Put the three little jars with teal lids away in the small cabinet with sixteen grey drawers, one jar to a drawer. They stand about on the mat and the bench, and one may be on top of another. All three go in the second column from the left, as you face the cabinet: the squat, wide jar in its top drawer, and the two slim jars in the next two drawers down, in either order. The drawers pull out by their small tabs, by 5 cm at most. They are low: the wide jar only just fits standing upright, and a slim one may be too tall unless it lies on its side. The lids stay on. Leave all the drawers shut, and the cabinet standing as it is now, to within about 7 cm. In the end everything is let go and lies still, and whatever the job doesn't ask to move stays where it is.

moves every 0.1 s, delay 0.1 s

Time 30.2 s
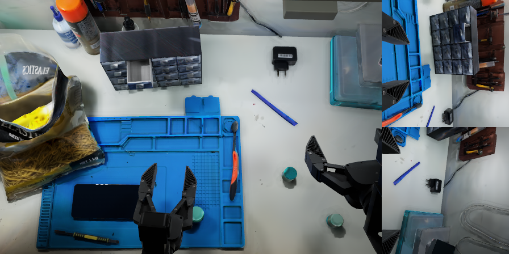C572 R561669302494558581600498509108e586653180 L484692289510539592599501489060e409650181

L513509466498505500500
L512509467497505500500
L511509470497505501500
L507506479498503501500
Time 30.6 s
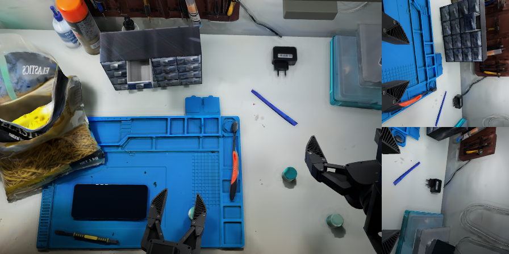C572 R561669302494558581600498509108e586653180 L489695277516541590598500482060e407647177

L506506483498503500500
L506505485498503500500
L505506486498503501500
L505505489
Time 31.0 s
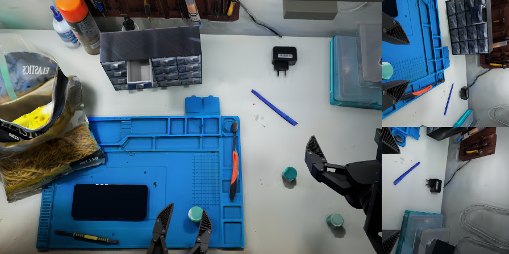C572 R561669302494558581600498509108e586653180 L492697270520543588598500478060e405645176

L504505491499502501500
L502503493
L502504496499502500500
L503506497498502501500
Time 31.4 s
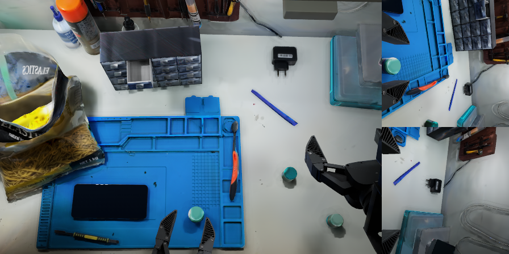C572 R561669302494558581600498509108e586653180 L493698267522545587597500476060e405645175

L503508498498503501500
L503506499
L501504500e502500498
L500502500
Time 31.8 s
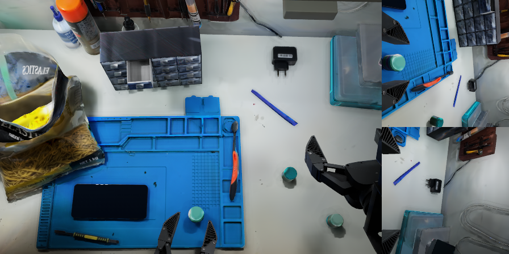C572 R561669302494558581600498509108e586653180 L495700266524547585596500473060e405645176

hold
hold
hold
L501509506500500500490
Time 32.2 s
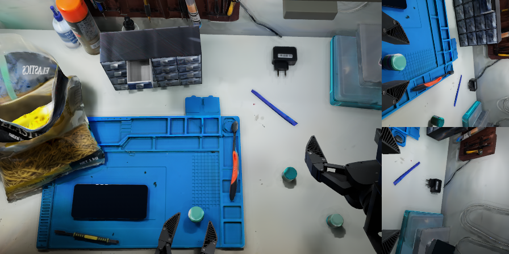C572 R561669302494558581600498509108e586653180 L495701266524547585596500473060e406645175

L502518511499500500490
L502518513500500501492
L502514512
L501508507500500500491
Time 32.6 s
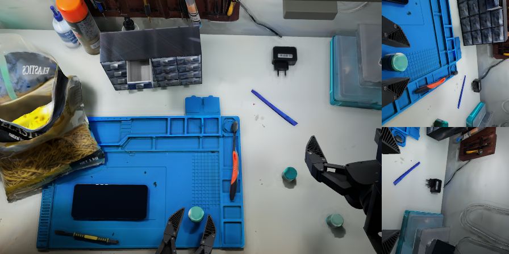C572 R561669302494558581600498509108e586653180 L496707269524547585596500472051e408647177

L500503504500500500492
L500500502500500500475
L500500501500500500478
L500494501500500500484
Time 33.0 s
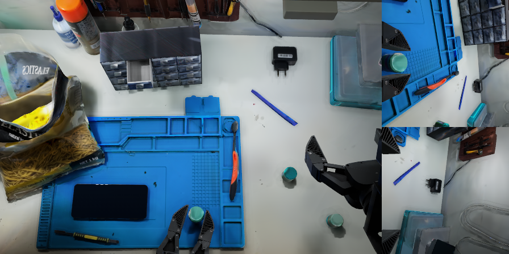C572 R561669302494558581600498509108e586653180 L496708270524547585596500472036e409648177

L500488501500500500492
L500479501501500500492
L499474500500500500492
L500482499
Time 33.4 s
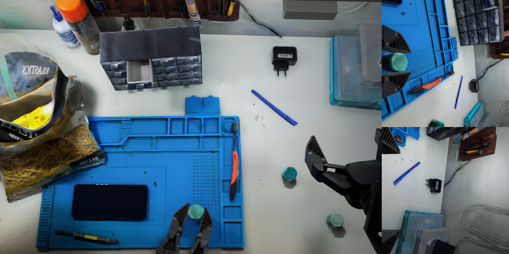C572 R561669302494558581600498509108e586653180 L496702271524547585596501473032e408647177

L500493499
hold
hold
hold
R500504495496494502460 L497494508502498499490
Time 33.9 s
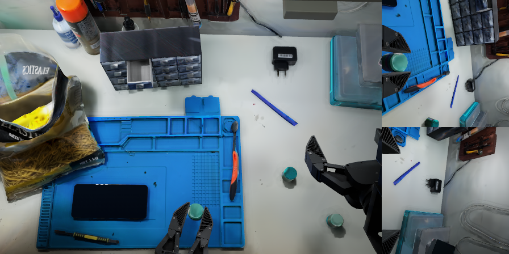C572 R561669302494558581600498509108e586653180 L496699271524547585596500473032e407647177

R501507489491489503460 L494487517504496499490
R509511484487489500460 L490483527505495499490
R510512482486489499465e537484520 L489483531504495499490
R510514482486491497482e542479523 L487483533503496499490
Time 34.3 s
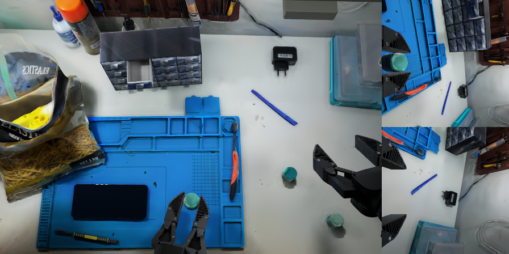C572 R560673296479569569597505525068e592652186 L493695277521544588597500477032e407648178

R512519479483493494490 L487482533503496500490
R506519479482493494500 L487482533503496500490
R507518482483493494500e556446526 L488482533502497500490
R507521479482493492500e554435528 L487481533501497500490
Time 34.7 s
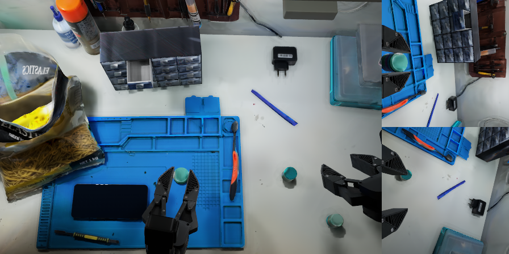C572 R562680287477584549594506534055e608641196 L488690289516542589598501482032e409650181

R507523475481493491500 L486480533501496500490e510510509
R507523476481494490500 L486480533501496500490e512510509
R507521478483495490500e515464542 L486481532501497500490
R508522479483494490500e503484539 L486480532501496500490
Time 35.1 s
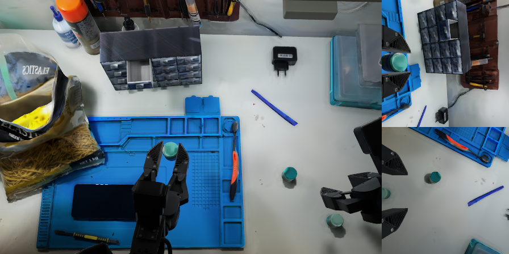C572 R563689277484596523591505540054e623621210 L483684301512542590599501486032e412654186

R507523479483494490500 L486480532500496500490
R504525483484495490500 L486480533500496500490
R502526483485495490500 L484479534501495500490
R501521489488496491500e488505532 L485480533501495499490
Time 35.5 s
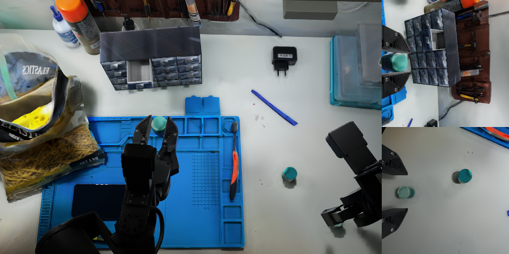C572 R567699268498600499589502546054e621621223 L478678312508544590600502490032e417659193

R500515495491497493500e490499529 L485481532500495499490
R502506502496499496500 L484483533499494499490
R500502502 L484484534500494499490
L485486535500493499490e513506536
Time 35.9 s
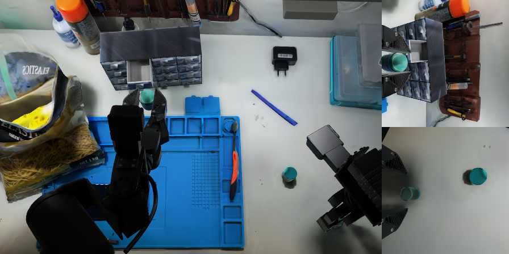C572 R567704266506599488587500549054e618622232 L472672324502545589600501497032e424663203

Re503489507 L486490533499493499490e510504538
Re503486508 L491492523500496500490
R503498502 L494498519500497500490
L496504519499497500490
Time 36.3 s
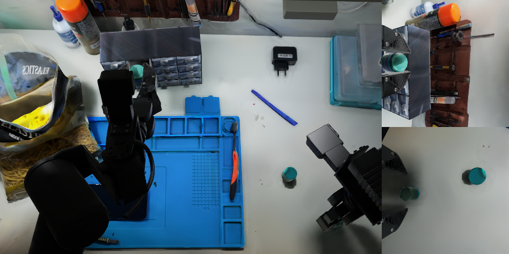C572 R567704266506599488588500548054e618619233 L468668335496546589600500504032e428664214

R499501499 L497503516499497500490e495498520
Re503487507 L498506510e486496513
Re503485508 L499510506
R502498502 L500512503
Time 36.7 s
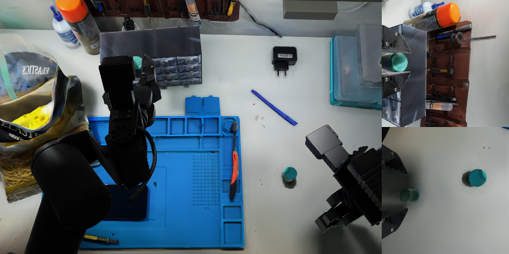C572 R567704266506599488587501548054e619618234 L467670340494547588600500507032e426664219

L500509502
L500508501e489497503
L500507501e488496504
Re502490505 L499507502
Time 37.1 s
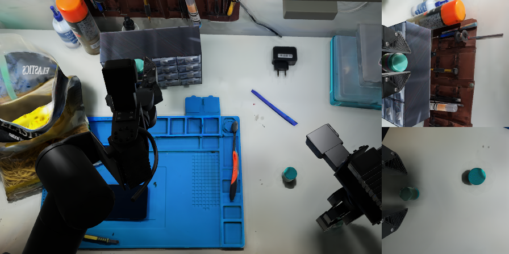C572 R567704266506599488587500548054e619616235 L467674340494547588600500507032e424663219

Re501490505 L500506501
R502499501 L500506501
L500504500500500500514
L499503500500500500509e493498503
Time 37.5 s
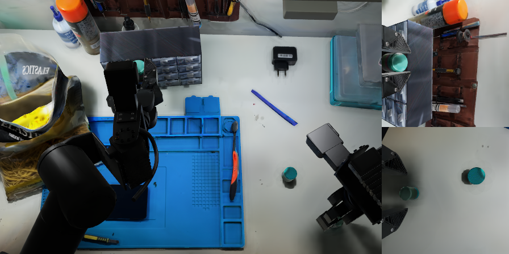C572 R567704266506599488588500548054e620614236 L467676340494547588600500507033e422663219

L499501500500500500506e493498503
hold
hold
hold
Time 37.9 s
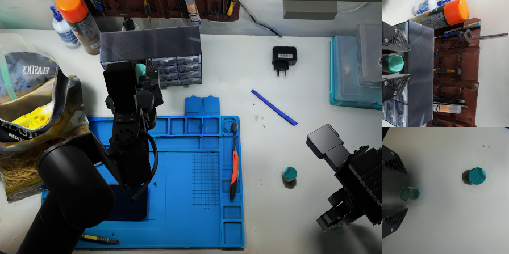C572 R567704266506599488587500548054e620613236 L467676340494547588600500507040e420662220

hold
R500510499500500500490 L501496492501500501488
R500519498500500500490 L501492484502500501488
R499520497499500500492 L502498474504500500491
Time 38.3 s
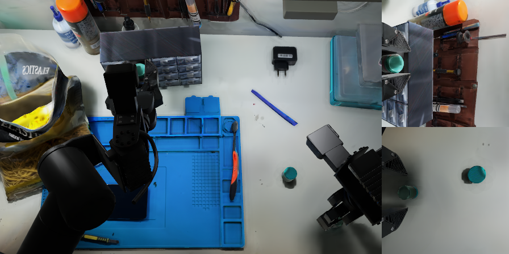C572 R567706266506599489587500549050e619614236 L467675339493546589600501507035e419662218

R498517498 L502505469506500500500
R498510499499500500491 L504520468504501500500
R498504499499500500491 L504527474503501500500
R499501499500500500474 L502526491
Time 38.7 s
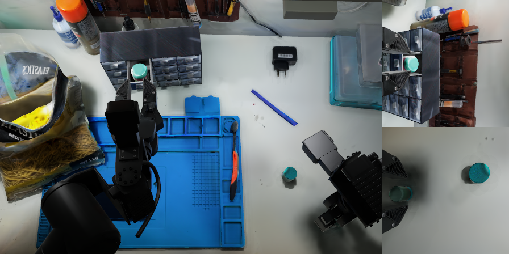C572 R567711266507599488587500549041e618616236 L467677329493538592600500508029e415661208

R500501499500500500478 L501520505
R500494499500500500484 L498507522
R500488500500500500493 L498500530
R500479501500500500493 L496497533
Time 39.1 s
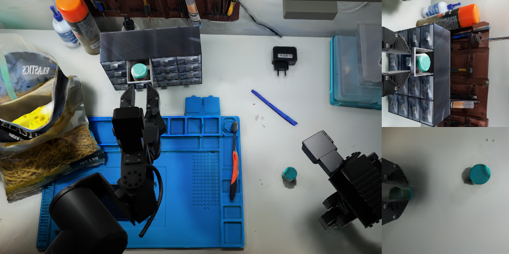C572 R567710265507599488588500548025e618616236 L468684332494539592600501507029e416661208

R500474501500500500493 L497497532
R501483502 L497497523
R501494501 L498498515
L499499506
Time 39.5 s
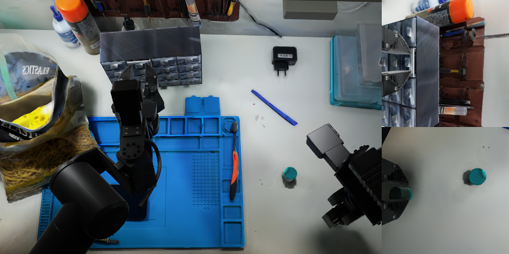C572 R567703266506599488588500548025e620613236 L467683342493538592600501507029e418662216

Re501495502 L500500502
Re501494503 L500503496
L500507492
L501517492
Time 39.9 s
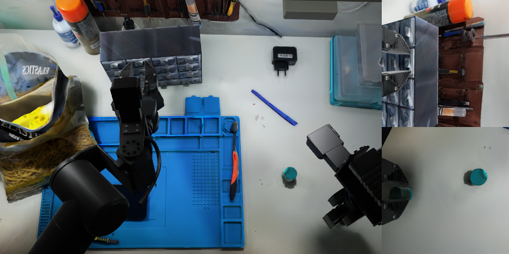C572 R567703266507599488588500548025e620612237 L466684342493538592600500507029e418662216

L500523495
L499522500
L500517504
L501508504501500500493
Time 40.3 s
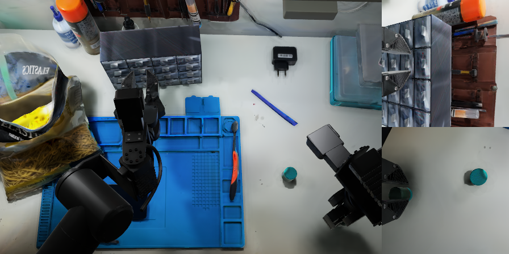C572 R567703266507599488587500548025e620611237 L466691341493538592600501507029e419662214

L501502502501500500493
L501500501500500500482
L500500501500500500486
L501500492500500500490
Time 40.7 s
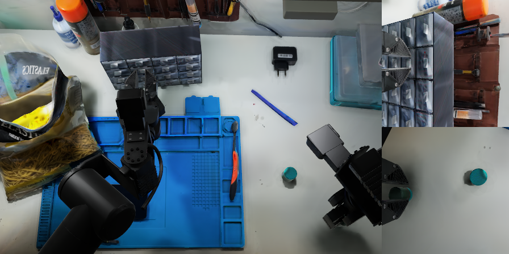C572 R567703266507599488588500548025e620611237 L466692342493537593600501507017e419662214

Re500495503 L501501483500500500495
Re500494503 L501501479500500500495
L501501481500500500495
L501501485500500500505
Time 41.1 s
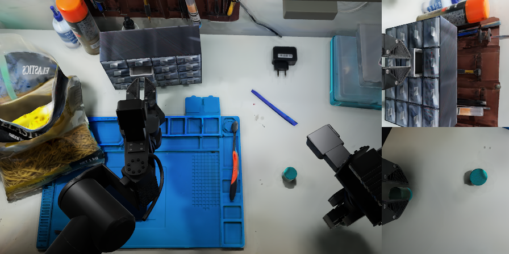C572 R567703266507599488588500548025e620610237 L467692337493537593600501507015e418662211

L501501488
L501501490
L501501491
L501501492
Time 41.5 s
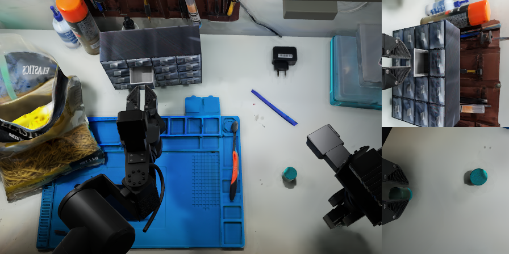C572 R567703266507599488587500548025e620610237 L467692333493537593600501507015e417661207

L501501492
L501501492
L500501494
L500501496
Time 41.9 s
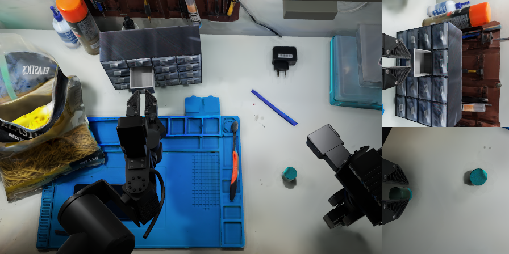C572 R567703266507599488588500548025e620610237 L467692330493537593600501507015e416661206

L500501497
L500501498499500500514
L500501498499500500510
L500500499500500500507
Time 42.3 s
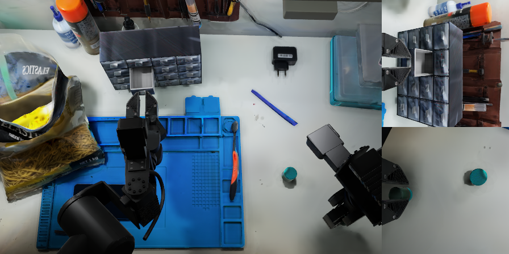C572 R567703266507599488588500548025e620610237 L467693330493537592600501507020e416661205

hold
hold
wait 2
R493495505505501502490 L496497490
R486490509509502504490 L491494480
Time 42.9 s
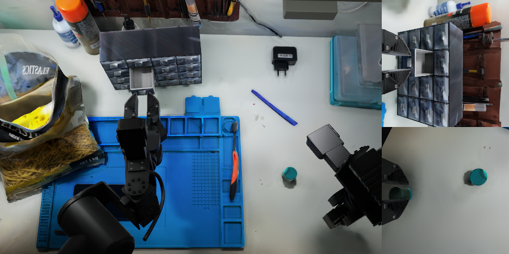C572 R566703266506599489588500548025e620610237 L467692329493537593600501507024e415660204

R478488512510502505490 L482488479
R473489515509502505490 L475484484
R470490516508501505490 L471480489
R469490517508501505490 L471481490
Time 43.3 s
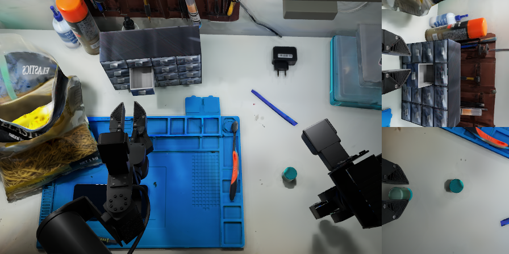C572 R558698272500600502589499545025e621609236 L460687322493537592600500507024e407656198

R470491517508501504490 L470480490
R470492517507501504490 L470480491
R469493517507500504490 L471480491
R469492517508501504490 L471480491
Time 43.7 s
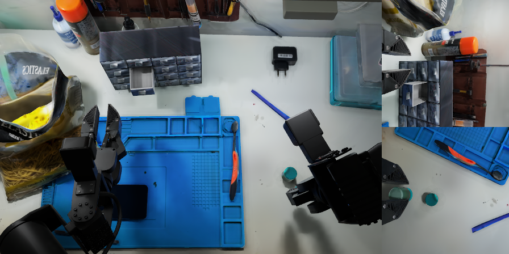C572 R546695279494599513590500543025e619611239 L448680318493538592600501507024e397648193

R468492516507501504490 L471480490e481475481
R469493516507500504490 L470480490500500500500e483473480
R469493518508501504490 L470481489
R469494517507501504490 L470480490
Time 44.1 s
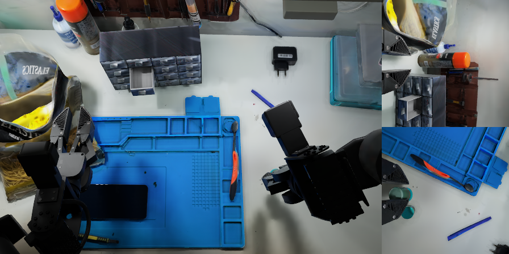C572 R534692287489596524591500541025e615615244 L437672314494538592600500507024e390638187

R468494516507501504490 L474482490
R469494517507501504490 L476484491
R469494516507501504490 L486491495
R469494517508502504490 L494496498
